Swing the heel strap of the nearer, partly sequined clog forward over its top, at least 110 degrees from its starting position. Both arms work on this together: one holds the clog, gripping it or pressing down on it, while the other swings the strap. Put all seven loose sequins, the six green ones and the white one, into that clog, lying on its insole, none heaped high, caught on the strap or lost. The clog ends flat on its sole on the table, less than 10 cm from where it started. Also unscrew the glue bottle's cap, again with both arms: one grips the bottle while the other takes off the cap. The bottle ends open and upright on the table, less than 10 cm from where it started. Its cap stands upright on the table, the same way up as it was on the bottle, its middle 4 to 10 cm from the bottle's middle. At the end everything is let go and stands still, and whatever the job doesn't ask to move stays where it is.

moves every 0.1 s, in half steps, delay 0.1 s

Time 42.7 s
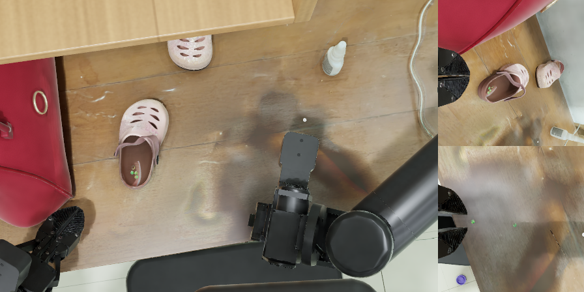C580 R526757264502600505598499480017e596666290 L448744268539561569587500450000e412659152

R503510508
R506522519
R510532530
R510532530
R506522519
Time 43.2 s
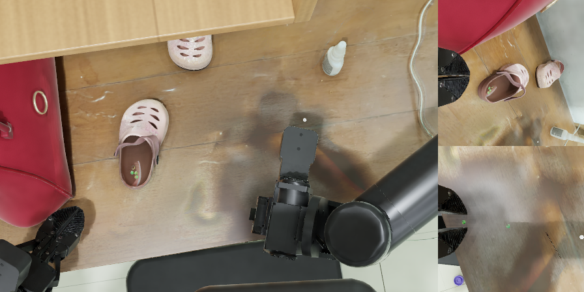C580 R527761267501600505598500481017e597666290 L448744268539561569587500450000e412659152

R503514508e496494503
R502510500e493494505
R502508502
R502506502500500500489
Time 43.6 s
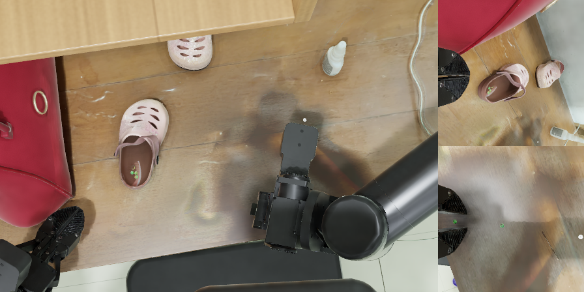C580 R528763269501600505598500480017e597666290 L448744268539561569587500450000e412659152

R502504502500500500489
R504504502500500500492
R504502502
R506502503
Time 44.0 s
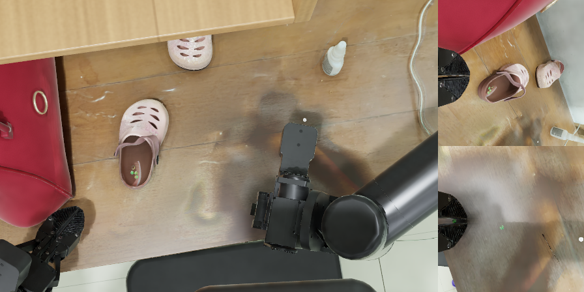C580 R527764269501600505598500481005e597666290 L448744268539561569587500450000e412659152

R504502502
R504502502
R504484501
R504466501
R494470499
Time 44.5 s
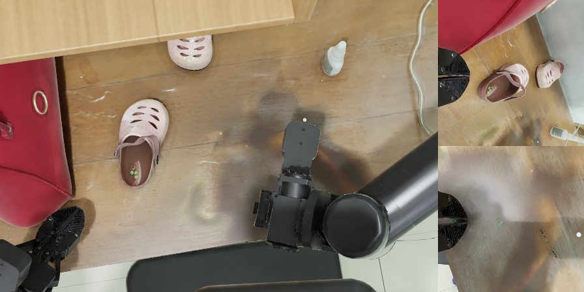C580 R529762269502600505598499480005e598665290 L448744268539561569587500450000e412659152

R492486501
R494496499
R494496499
R494496499
R494496499
R496496498
R498498500
